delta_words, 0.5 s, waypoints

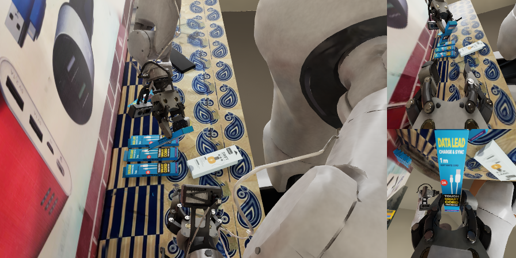R -48 628 523, 26 64 -73, 67 42 61, 41. L -6 599 314, -15 29 95, 97 23 9, 57. Camera 797, 0 76 65, 100 0 0

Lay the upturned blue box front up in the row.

R left 23 down 57 near 34 tipaway 20 ccw 18 tipleft 20 close 7 L near 1 open 2
